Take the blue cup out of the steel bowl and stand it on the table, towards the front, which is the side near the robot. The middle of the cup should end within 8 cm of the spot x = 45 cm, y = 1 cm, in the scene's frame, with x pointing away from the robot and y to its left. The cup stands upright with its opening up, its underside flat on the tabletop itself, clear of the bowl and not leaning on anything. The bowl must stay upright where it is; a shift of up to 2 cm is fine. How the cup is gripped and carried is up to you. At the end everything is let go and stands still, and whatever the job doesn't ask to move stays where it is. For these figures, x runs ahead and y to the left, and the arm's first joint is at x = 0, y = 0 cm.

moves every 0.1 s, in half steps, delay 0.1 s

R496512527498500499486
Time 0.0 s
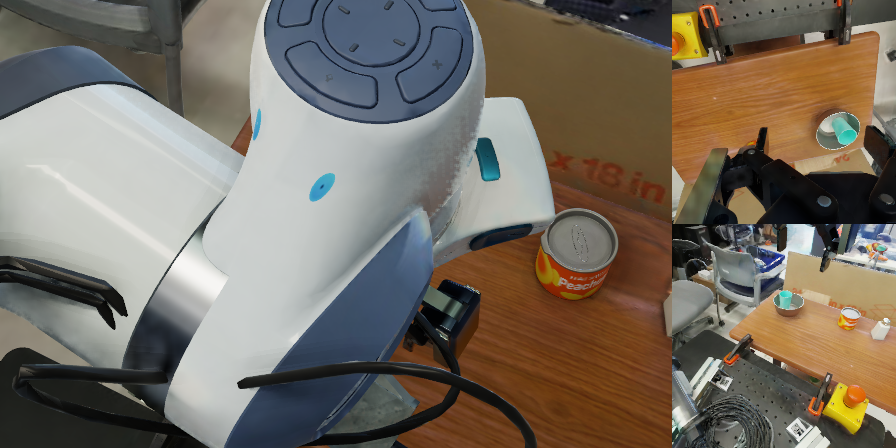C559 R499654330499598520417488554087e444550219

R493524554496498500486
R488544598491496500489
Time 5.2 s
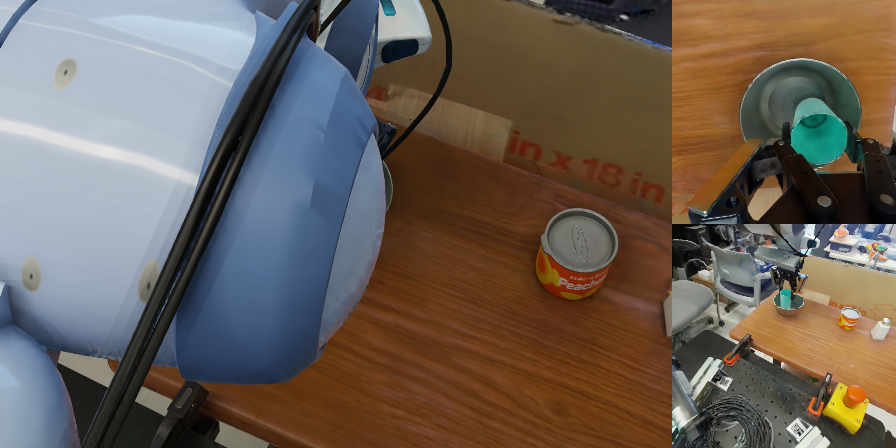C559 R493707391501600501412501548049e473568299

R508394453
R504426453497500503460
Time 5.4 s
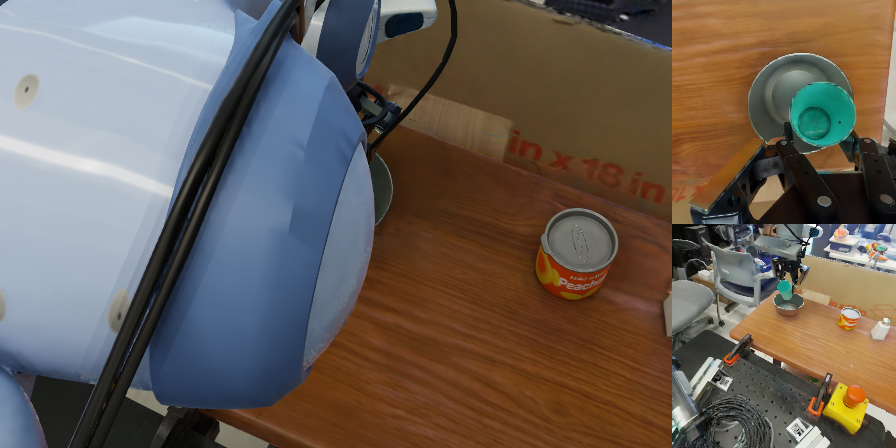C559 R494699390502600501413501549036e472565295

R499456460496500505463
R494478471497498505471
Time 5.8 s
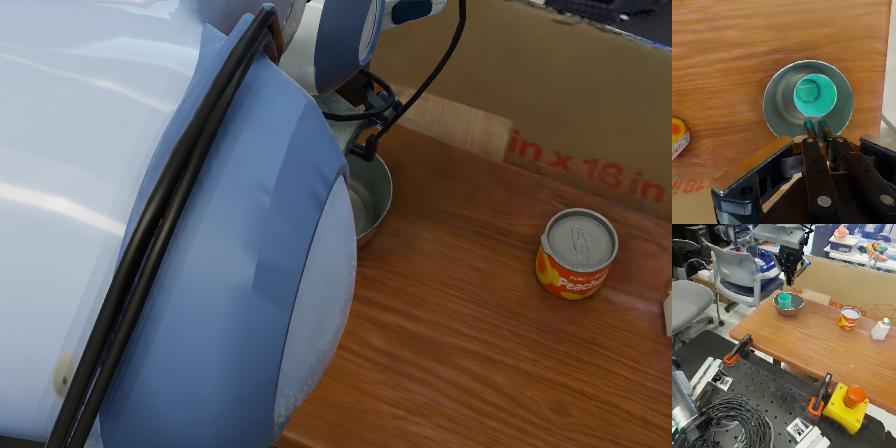C559 R495695387502600501413502549000e471562291

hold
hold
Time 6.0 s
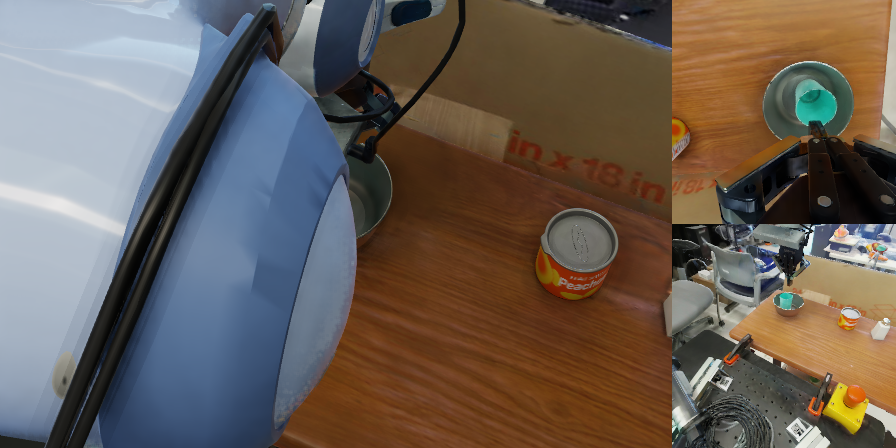C559 R495695387503600501413502549000e471562291

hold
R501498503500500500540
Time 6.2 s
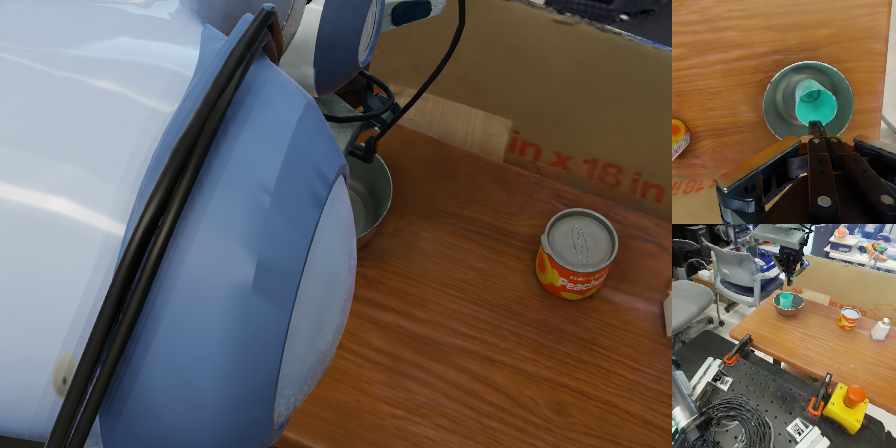C559 R495695387503600501413502549000e471562291

R501498503500500500540
R499502502500500500540
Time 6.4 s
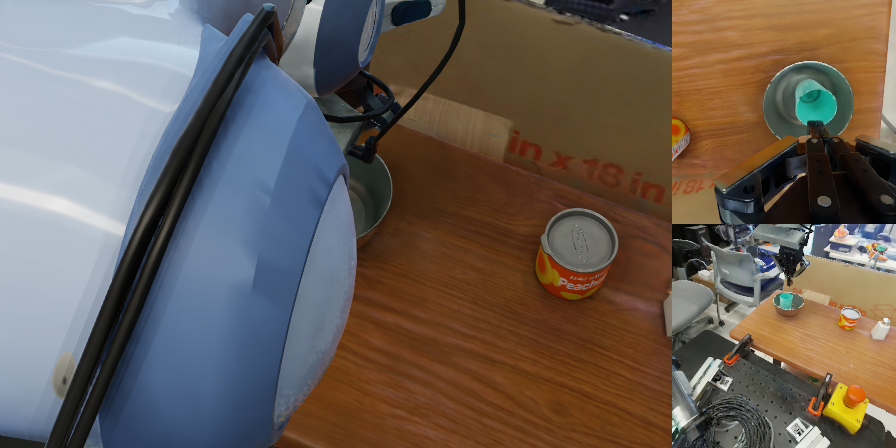C559 R495695387503600501413502549012e471562291

R497506501500500500540
R496516500499500502540
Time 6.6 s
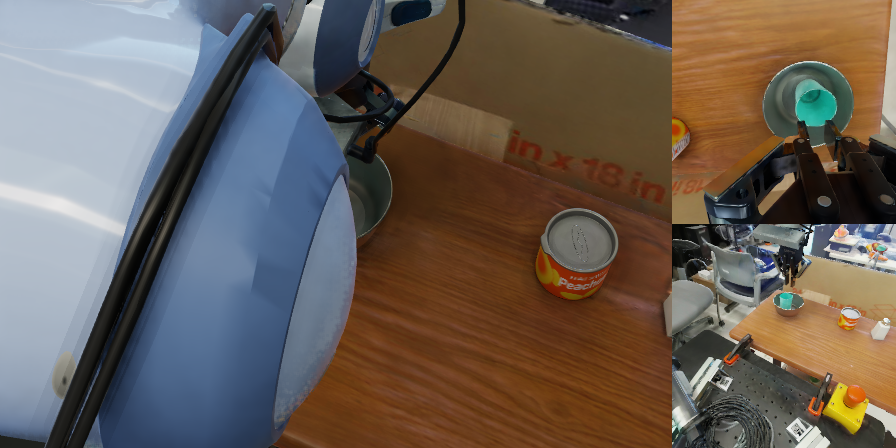C559 R495695387503600501413502549031e471562291

R495524497499500502540
R493536497499498502533
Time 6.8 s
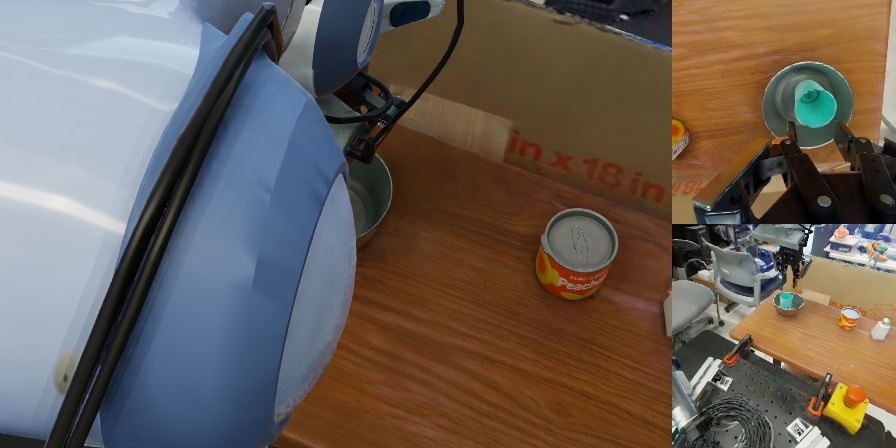C559 R495696387502600501413502549049e471562292

R492544498498498504524
R492552498498498504515
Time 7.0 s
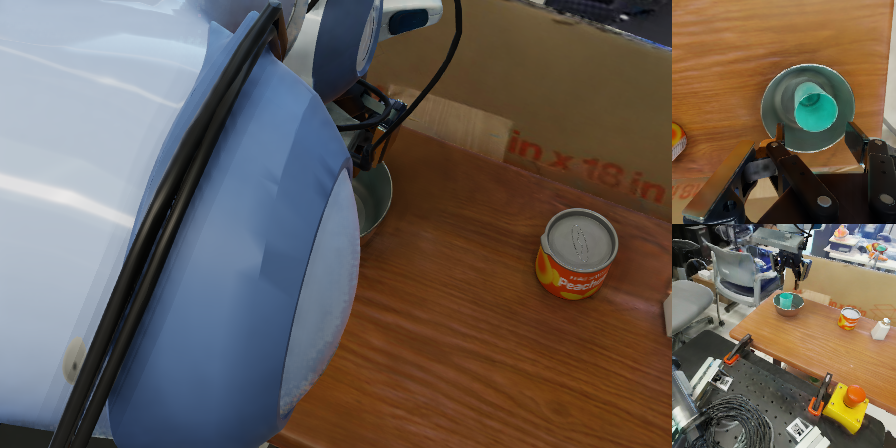C559 R494698386502600500413502549068e471563293

R494558499498498504505
R495556502
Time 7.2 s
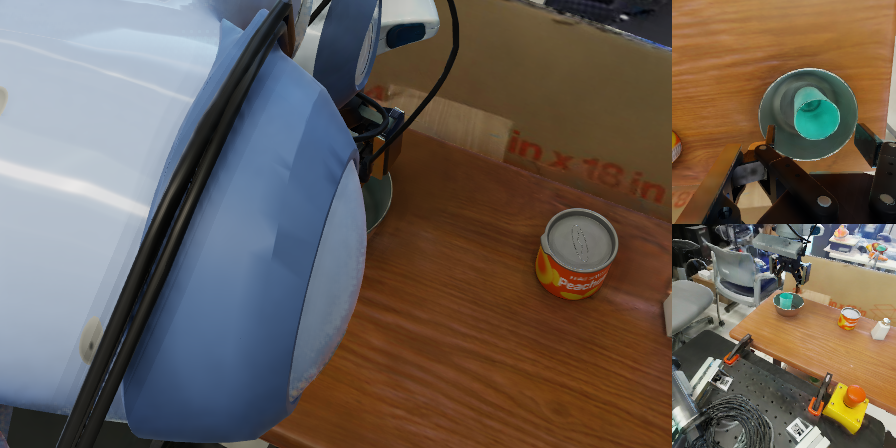C559 R494702386501600500413501549074e472565295

R497552503
R500542504
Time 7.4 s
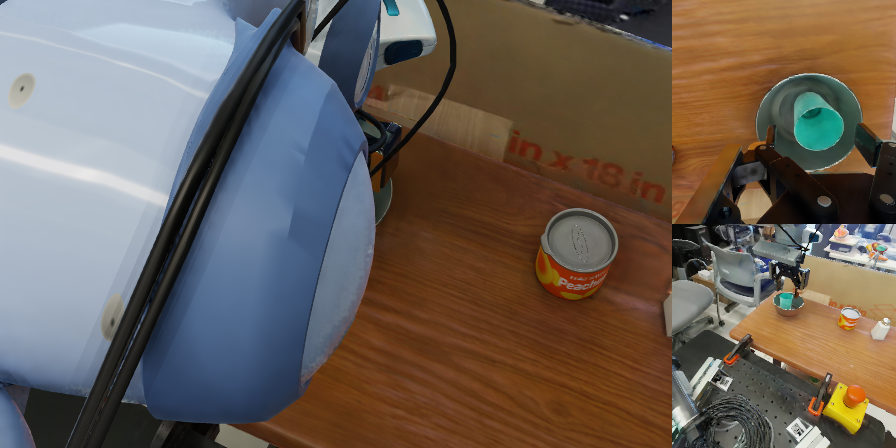C559 R493707385501600500413501549074e473566297

R501534507
R503520508
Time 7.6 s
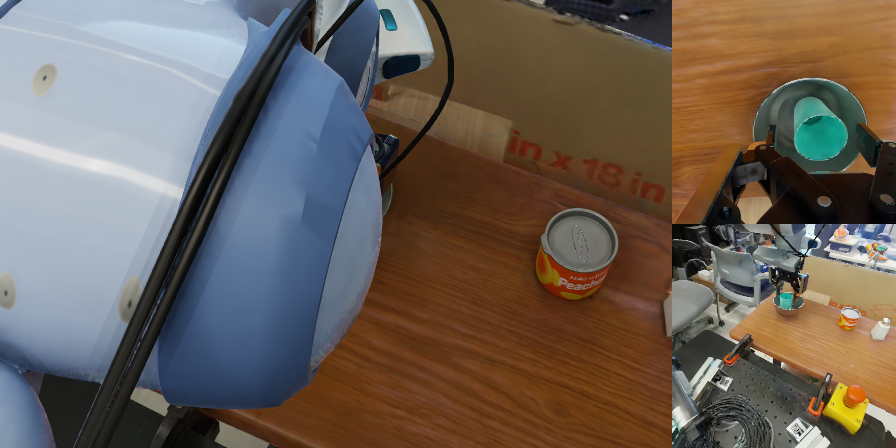C559 R493710385501600500413501549074e473568298

R503510508
R504504511
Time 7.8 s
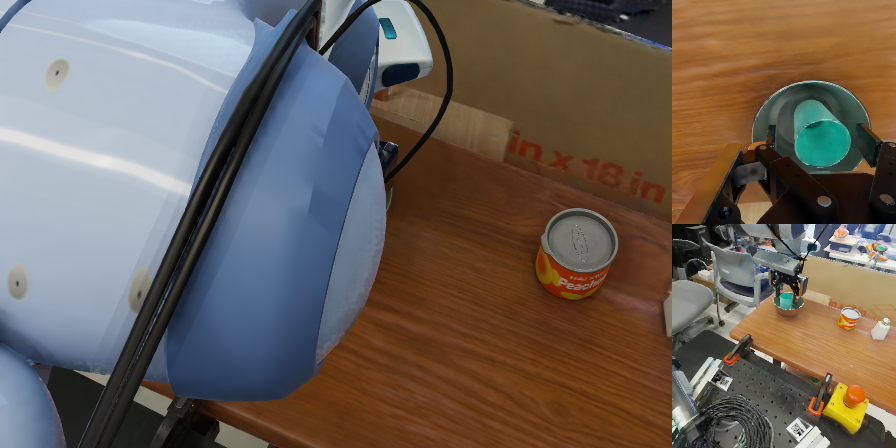C559 R493711385500600500413501549074e473568299

R504500511
R502500510
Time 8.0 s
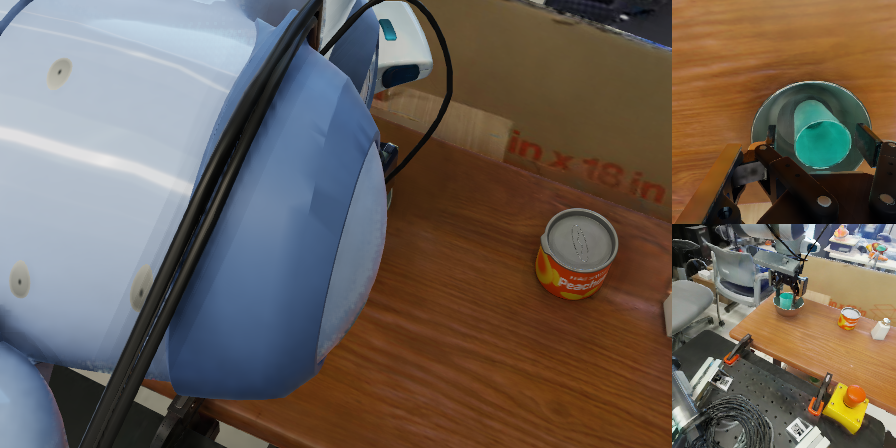C559 R493711385500600500413501549074e473568299

R503502508
R502502505
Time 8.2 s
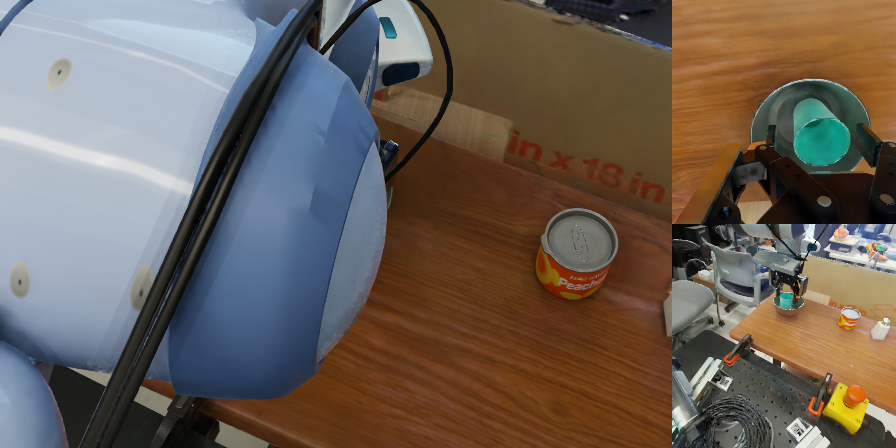C559 R493711386501600500413500549074e473568299

R503502503
hold
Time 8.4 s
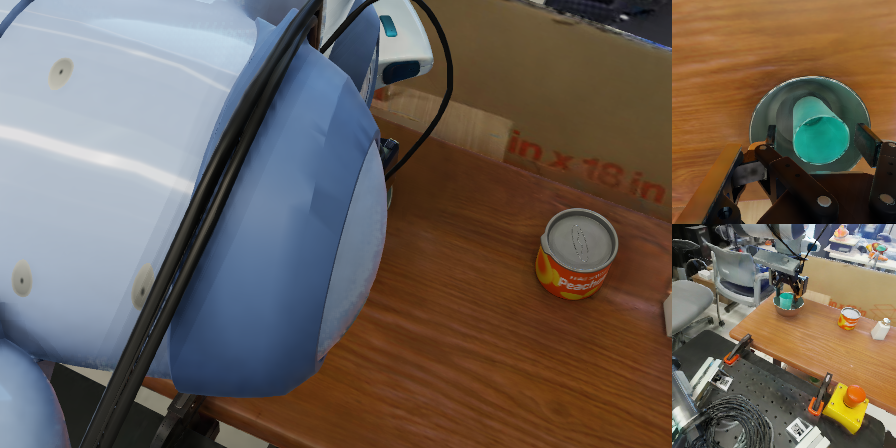C559 R493711386501600500413500549074e473569299

hold
hold
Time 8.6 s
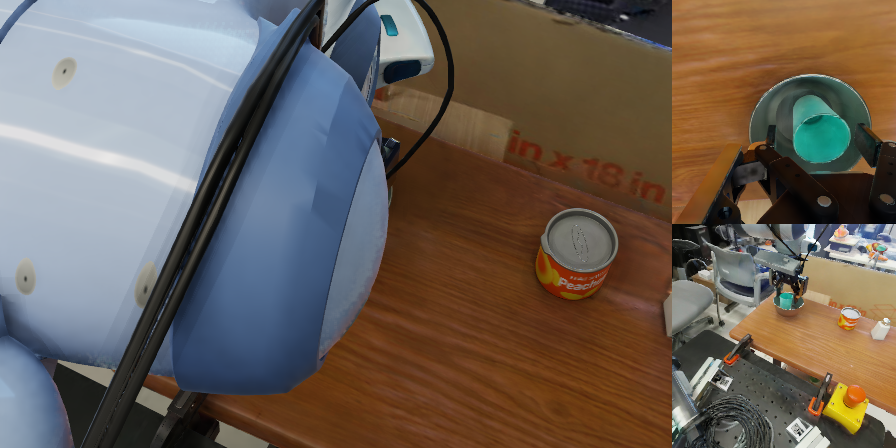C559 R493711387501600500413500549074e474569300

hold
hold
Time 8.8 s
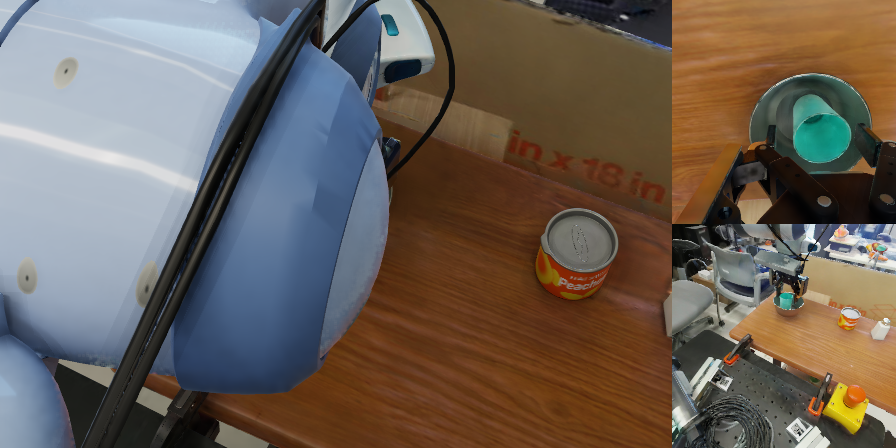C559 R493711387501600500413500548074e474569300

hold
hold
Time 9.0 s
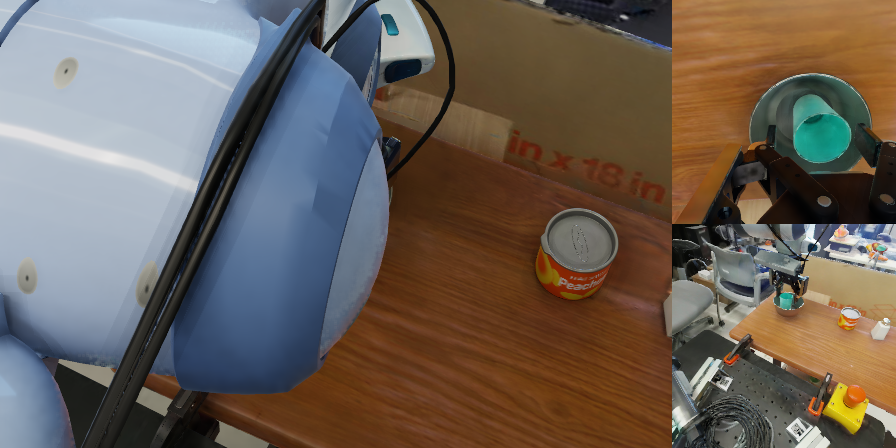C559 R493711386501600500412501548074e474569300

hold
hold
hold
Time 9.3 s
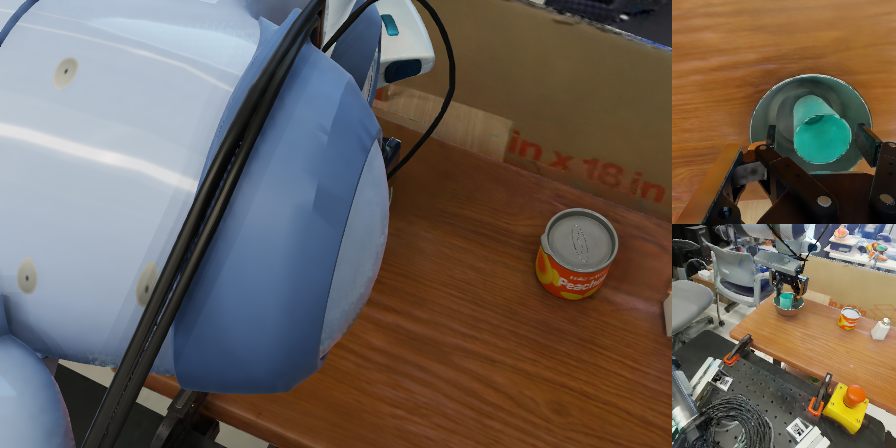C559 R493711386501600500412501548074e474569300

R498498499500500500460
R498498499500500500460
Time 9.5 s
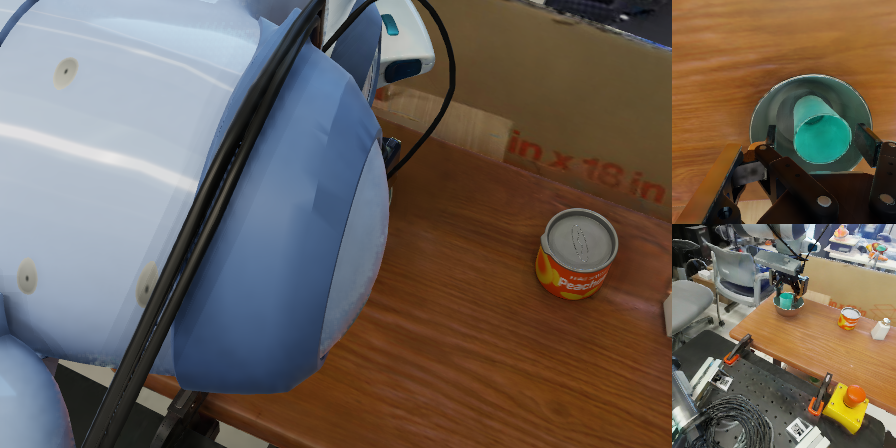C559 R493711386501600500412501548070e474569300

R498498499500500500460
R498498499500500500460
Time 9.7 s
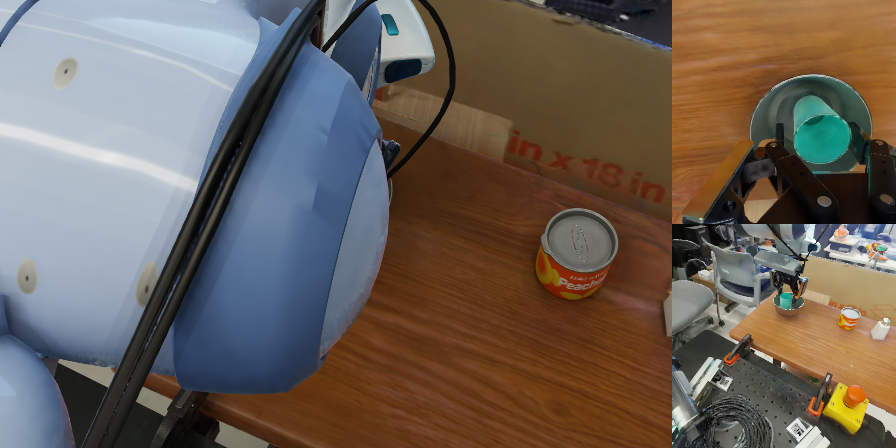C559 R493711386501600500412501548050e474569300

R498498499500500500460
R499498497500500500460
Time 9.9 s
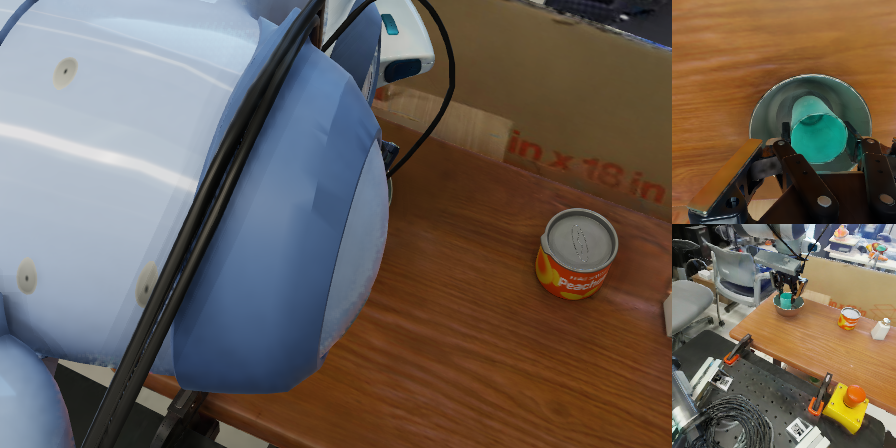C559 R493711386501600500412501548050e473569300

R501480498500500500460
R501462498
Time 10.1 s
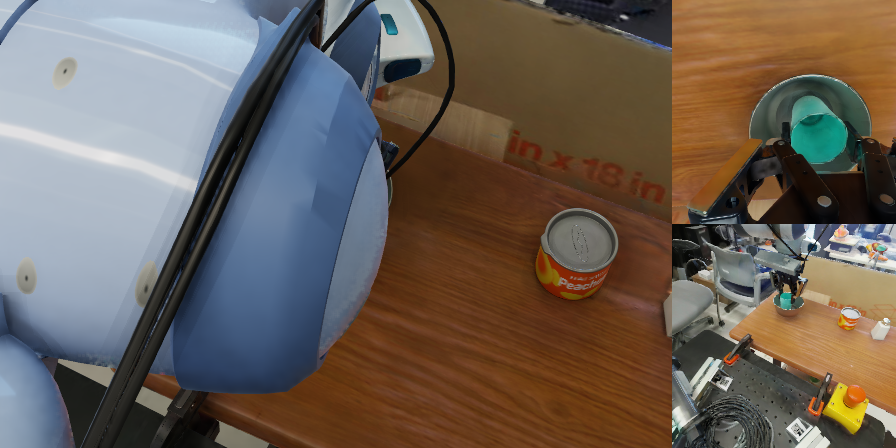C559 R493711386501600499412501548050e473569300

R502428492
R504398486
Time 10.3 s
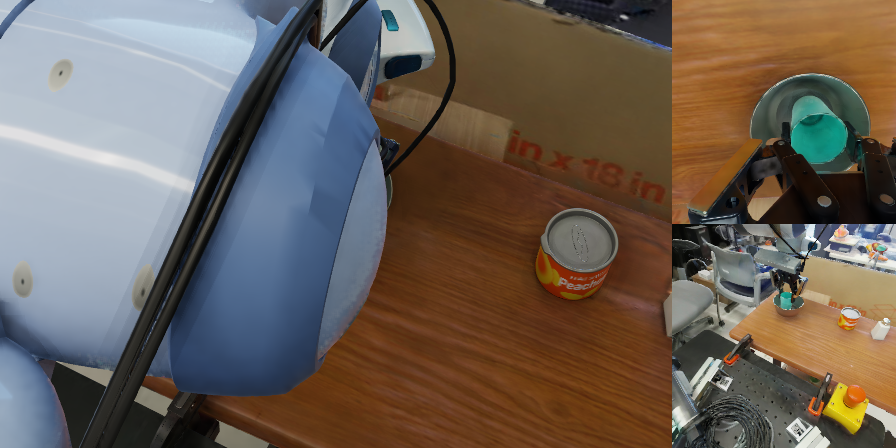C559 R494708387501600499412501548050e473567298

R506396472
R509404458
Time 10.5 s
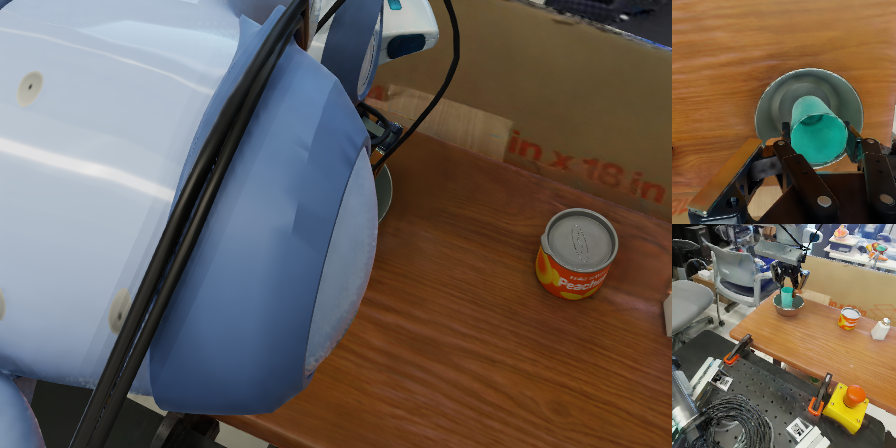C559 R494701387502600499412502548050e472564295

R506440459
R502470463
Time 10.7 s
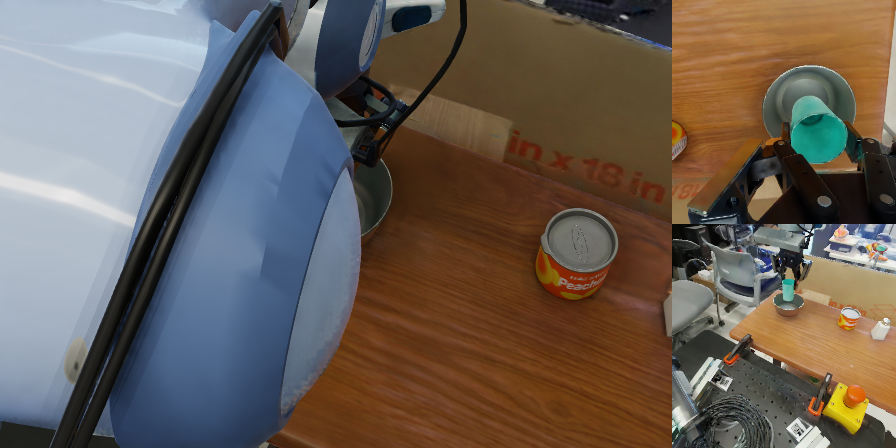C559 R495694385502600499412502548050e471561291

R499492473
R496502480
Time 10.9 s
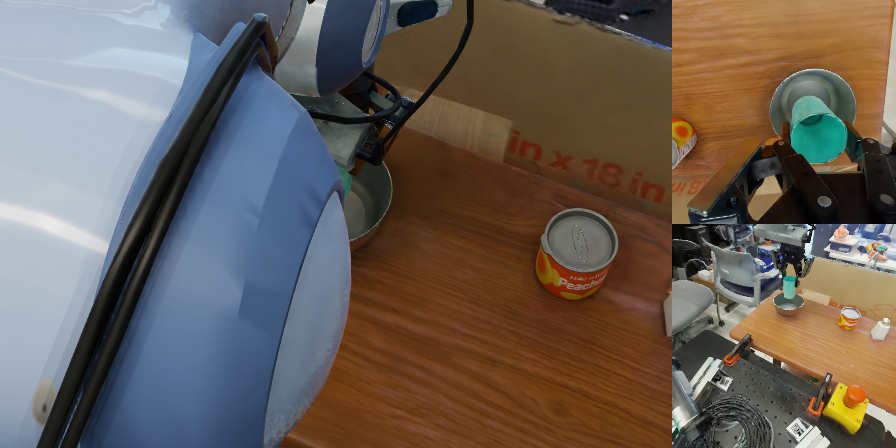C559 R495693383502600499412502548050e470560289

R496502485
R498500490
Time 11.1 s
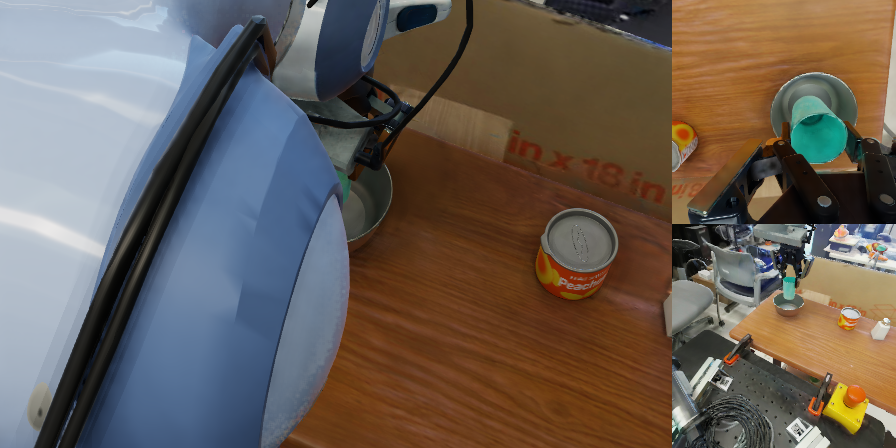C559 R495693382501600499412502548050e470560289

R499498493
R499496497
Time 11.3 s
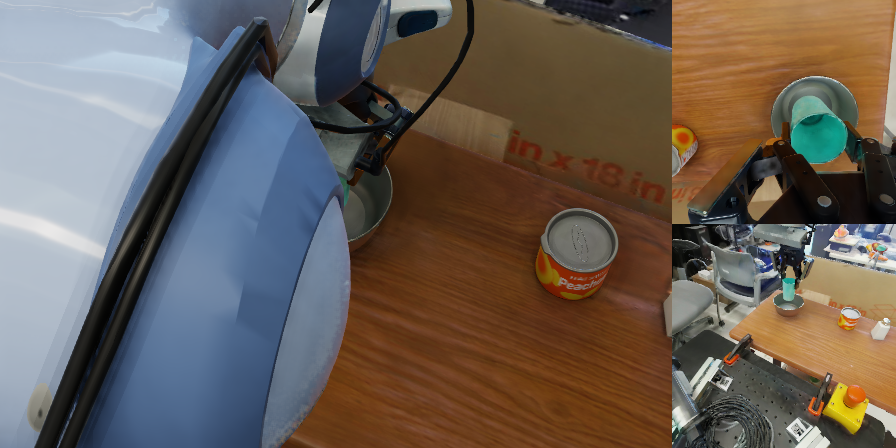C559 R495693382501600498412502548050e471560289

R498496499
R497498503
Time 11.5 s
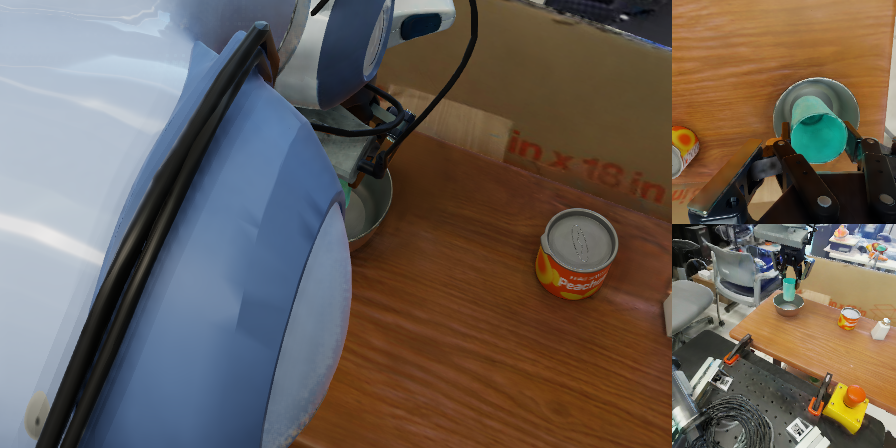C559 R495693381501600499412501548050e471559288

R497500503
R498502504
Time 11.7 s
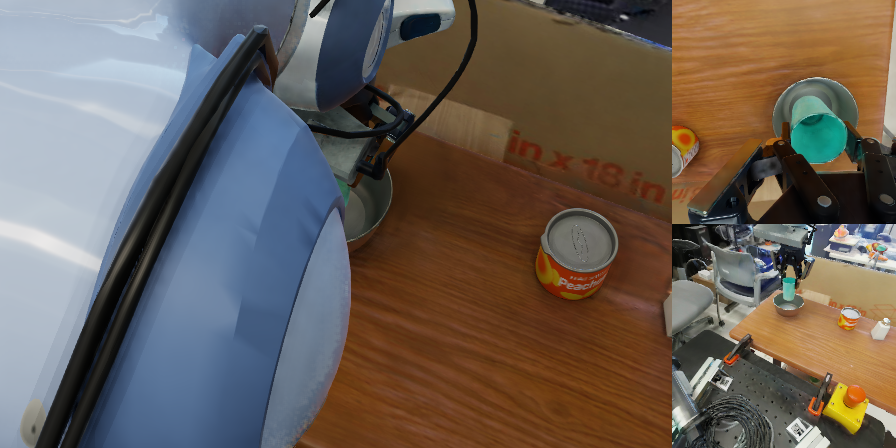C559 R495693381501600499412501548050e470559288

hold
hold
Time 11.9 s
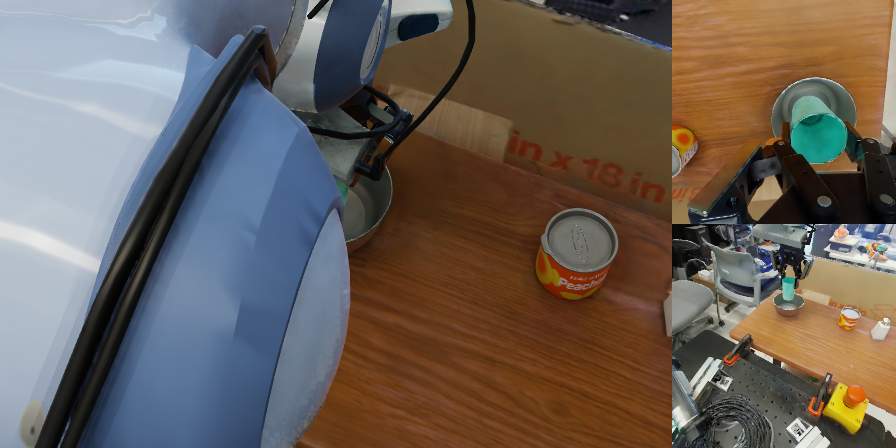C559 R495693381501600500412501548050e470559288

hold
R511500476
R518498451
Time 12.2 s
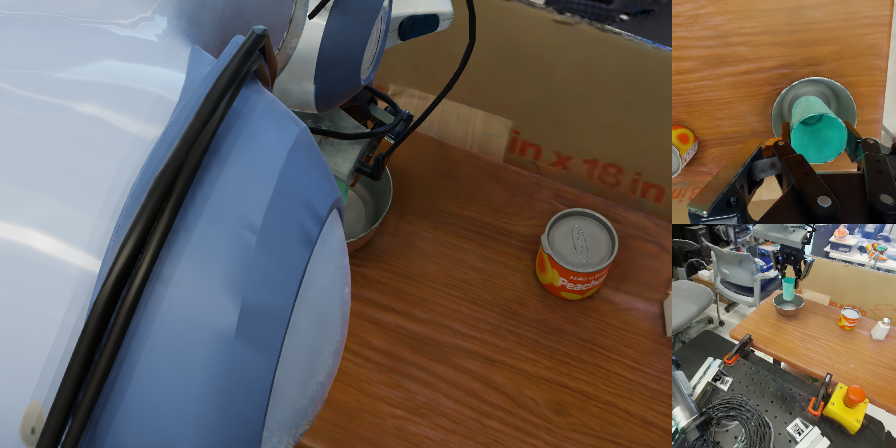C559 R495693381500600500412501548050e471559287

R531498413
R542494385
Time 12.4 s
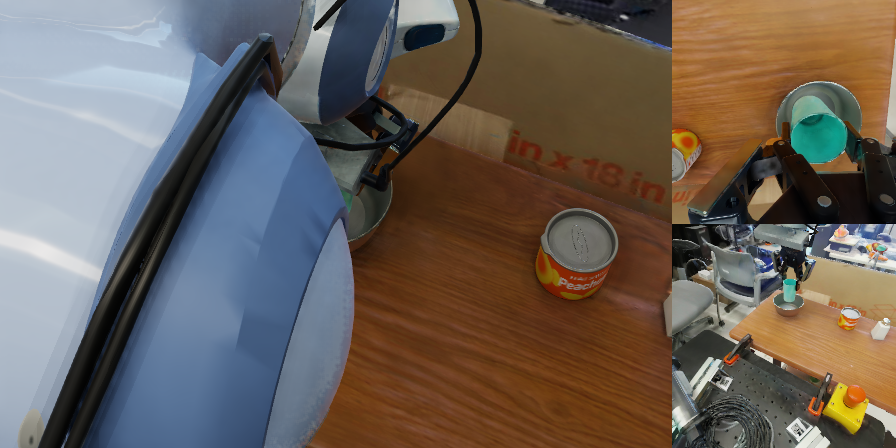C559 R497694377500600499412500548050e471558285

R548500363
R549504351
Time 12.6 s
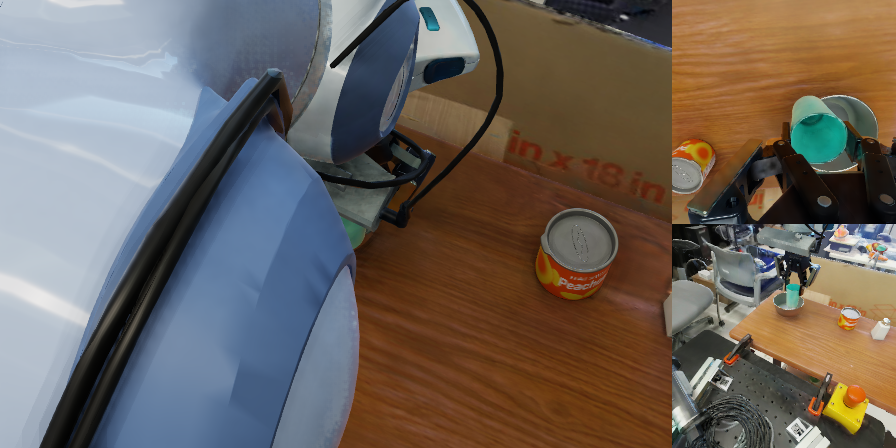C559 R501694368500600499412500548050e471555281

R543528359
R536550374
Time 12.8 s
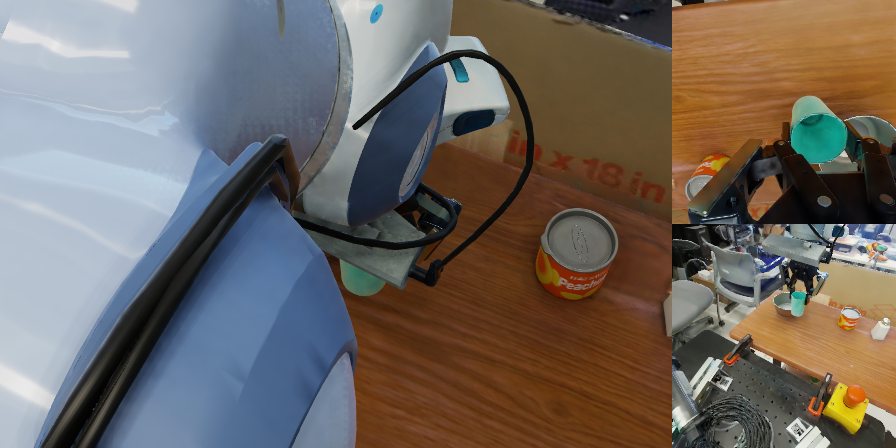C559 R505696357500600499413500549050e471553277

R523568412
R513578442
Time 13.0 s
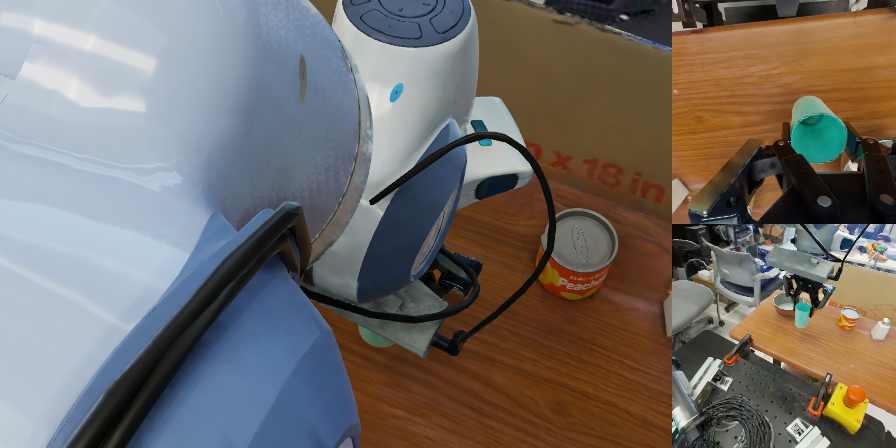C559 R508701348500600500413501549050e472553275

R507568475
R504562495
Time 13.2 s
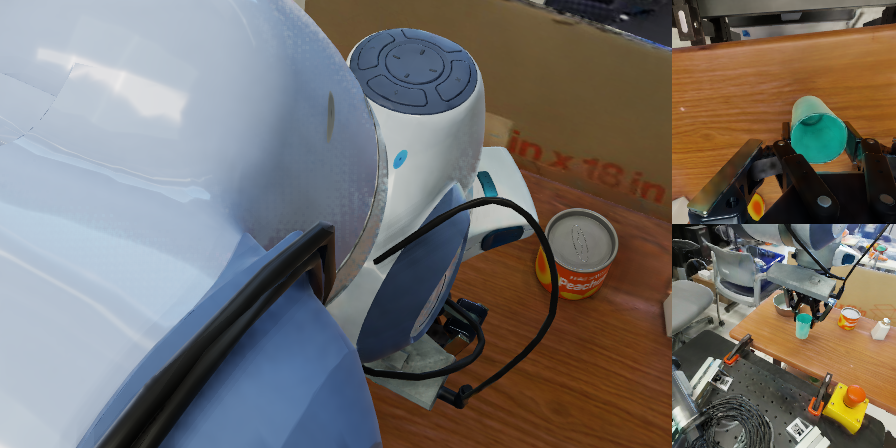C559 R508705344500600500413500549050e473553276

R506546505
R509534509
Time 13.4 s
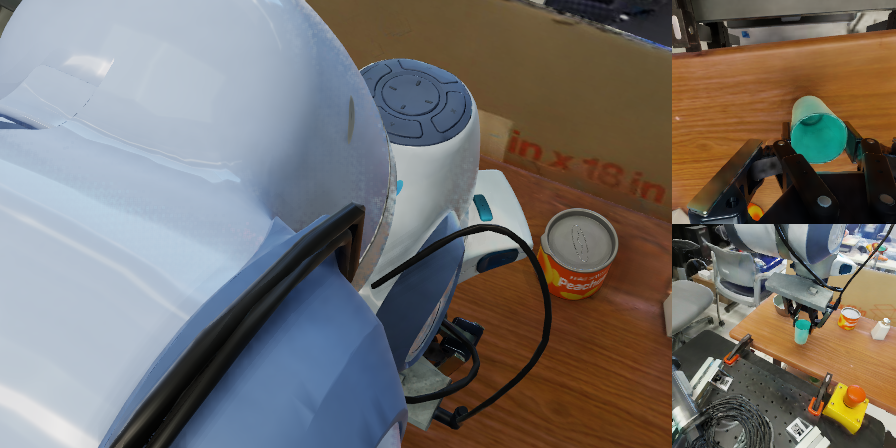C559 R507709344500600500413500549050e474555278

R509522509
R511514510
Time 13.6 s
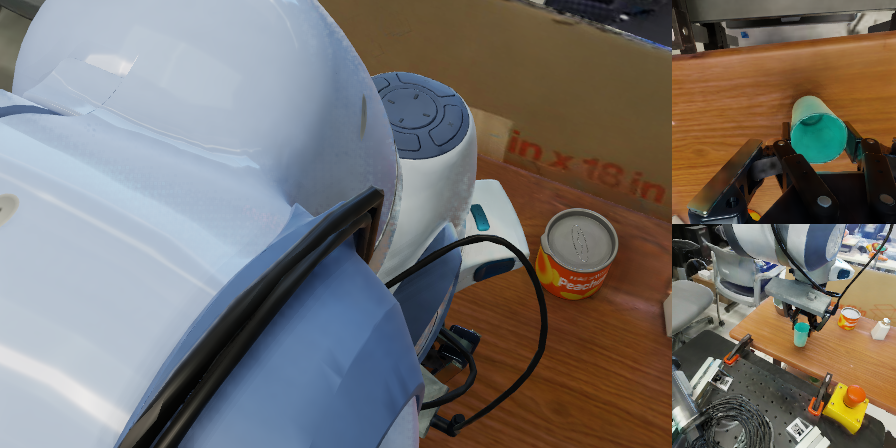C559 R507711344500600500413500549050e475555279

R512510512
R512508512
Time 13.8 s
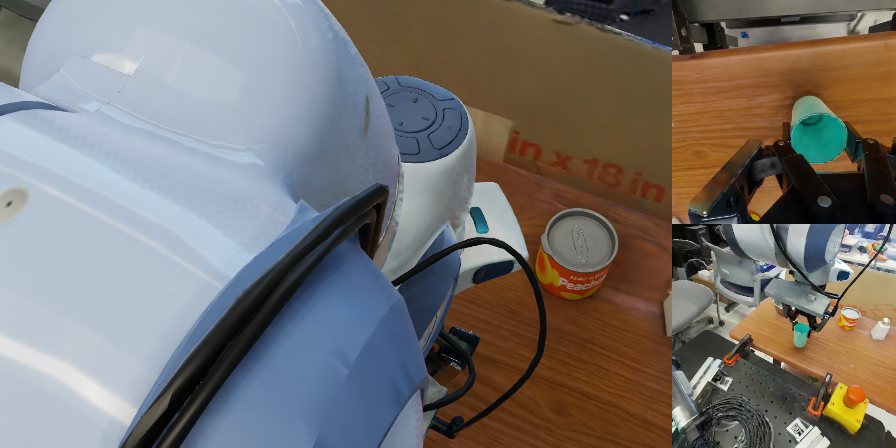C559 R507711344500600500413500549050e475556280

R512508512
R511508510
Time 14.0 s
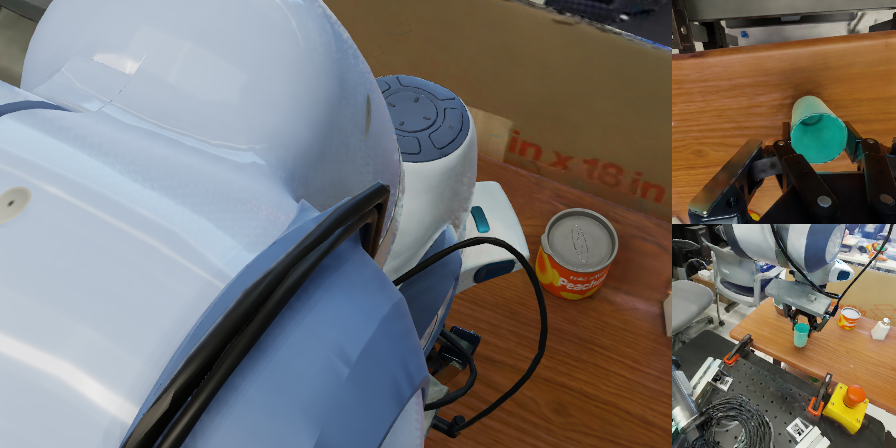C559 R508711344500600500413500549050e476556280

R506508507
R502506505
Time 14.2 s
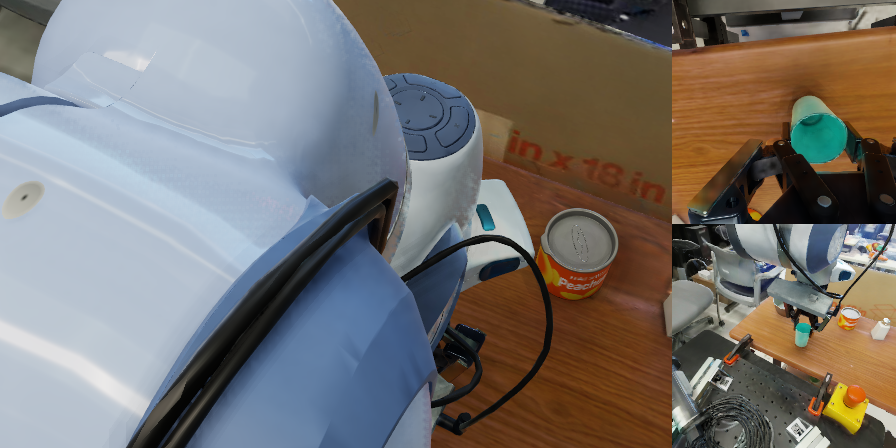C559 R509711345500600500413500549050e476556281

hold
hold
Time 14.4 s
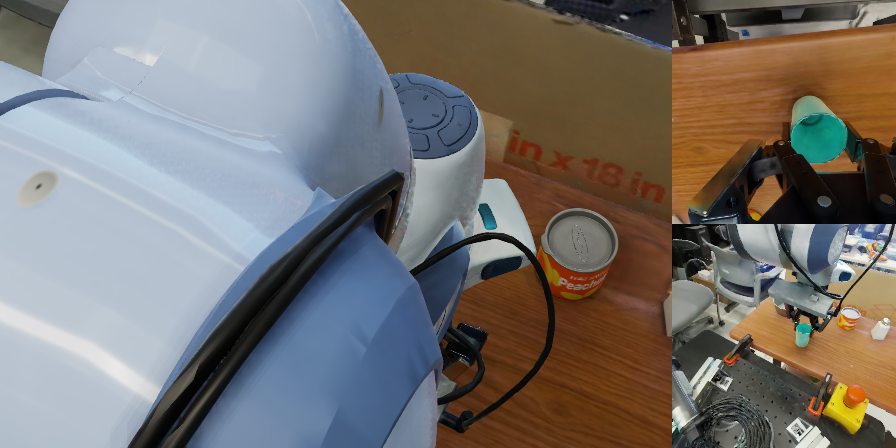C559 R509712345500600500412500548050e476557281

hold
R499498497
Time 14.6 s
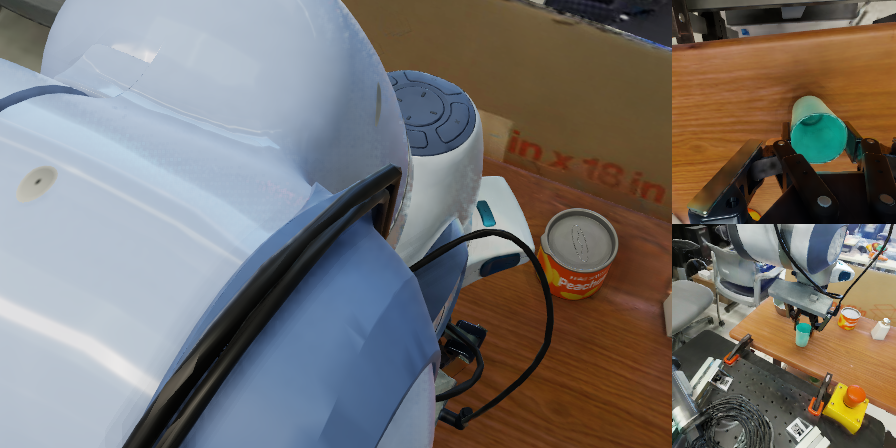C559 R509712345500600500412500548050e476557282

R500498496
R500498496
R500498496
R500498496
R500498496
R499498497
R497498497499502502538
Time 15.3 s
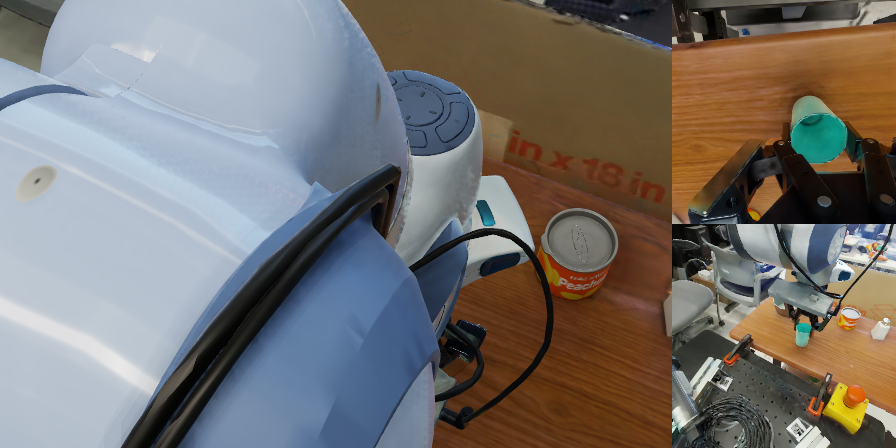C559 R509712345501600500412501548050e476557282

R497496497499502502538
R497490497499502502538
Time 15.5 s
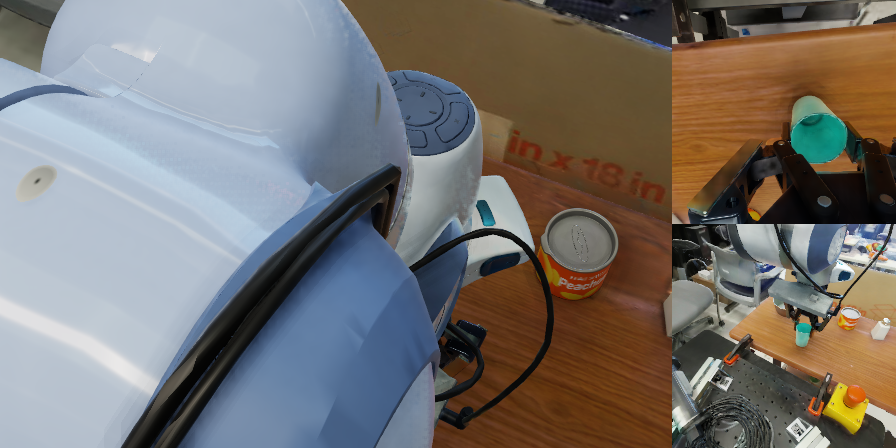C559 R509712345501600500412501548057e476557282

R499484497500502500530
R500456500502502501521
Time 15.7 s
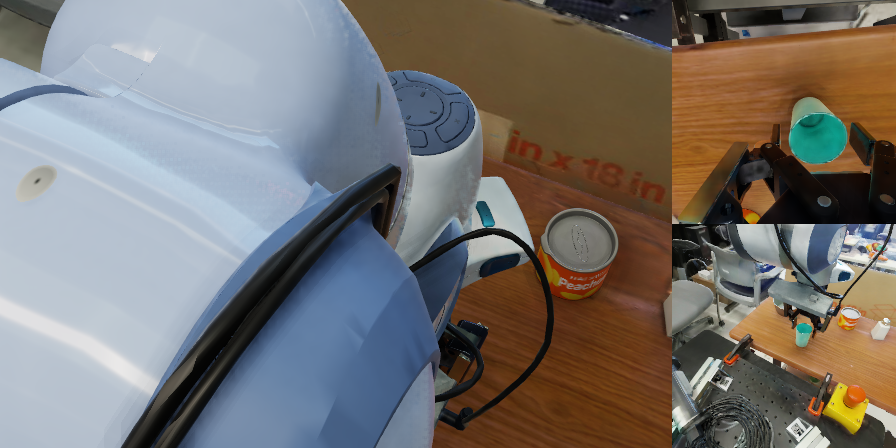C559 R508712345500600499412501548076e476557281

R500428500502502501512
R498396499
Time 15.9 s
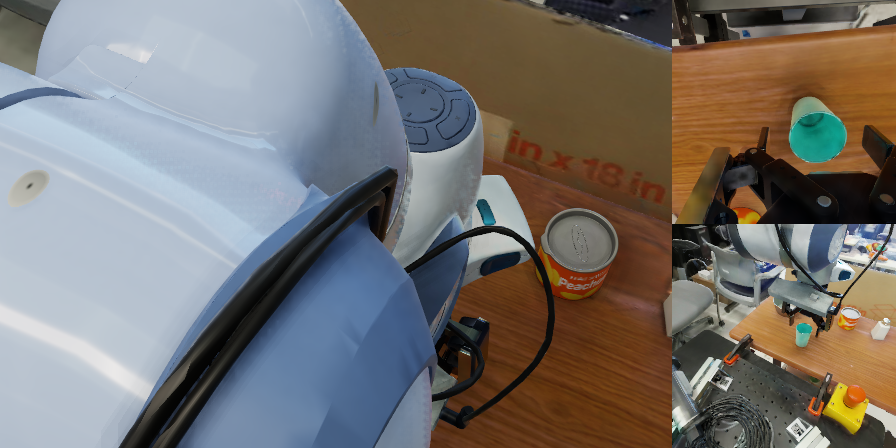C559 R509710345500600499412501548088e475556280

R498376499
R496400498
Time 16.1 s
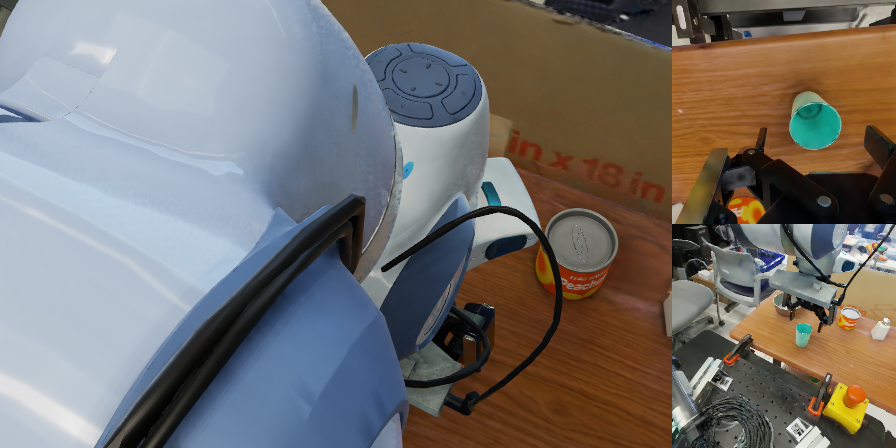C559 R509702345501600499412501548088e472553275

R494434495
R490470493
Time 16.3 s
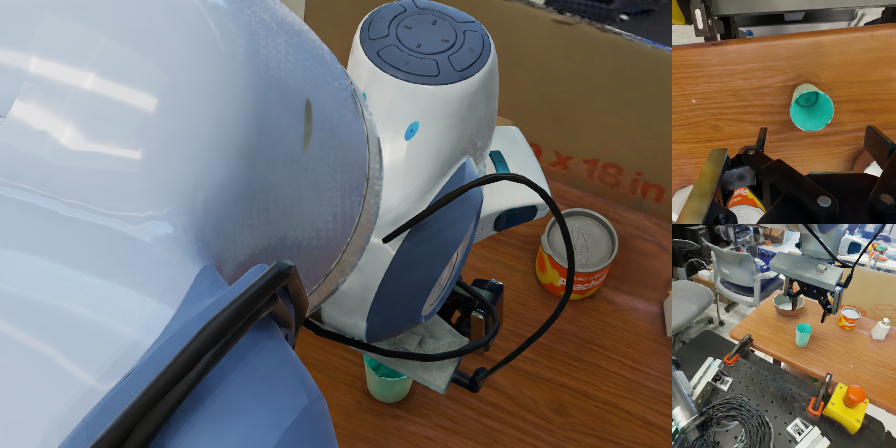C559 R510695346501600499412501548088e470551270

R488492492
R490500493
